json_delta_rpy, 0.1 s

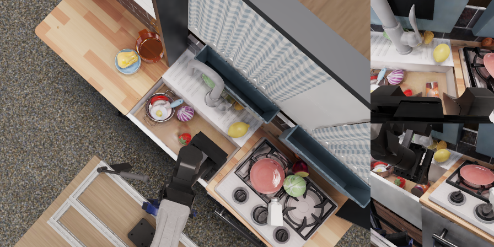R 293 82 -18, 71 -5 -70, 2 -100 9, 57. Camera 267 143 879, 6 6 -100, 67 -74 0

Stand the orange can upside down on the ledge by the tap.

{"arm": {"position": {"x": 0.9, "y": 0.8, "z": -4.9}, "rotation": {"roll": 0.0, "pitch": 0.2, "yaw": -0.1}, "grip": 0.76}}
